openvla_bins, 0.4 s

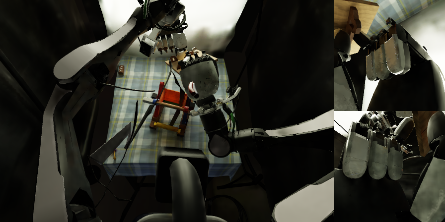R 84 -129 643, -43 -35 84, 29 82 49, 23, tips 45 97 67, 46 47 72, 24 75 6, 38 73 -9, 50 73 -26. L 47 -187 737, 71 52 48, -29 -40 87, 5, tips 39 -87 68, 39 -55 70, 23 -73 11, 38 -73 -4, 48 -73 -18. Camera 755, 1 -50 -86

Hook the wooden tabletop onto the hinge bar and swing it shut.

128 128 128 129 130 128 50 128 128 128 128 128 128 128 128 128 128 128 128 128 128 128 128 128 128 128 128 128 0 128 128 128 128 128 128 128 128 128 128 128 128 128 128 128
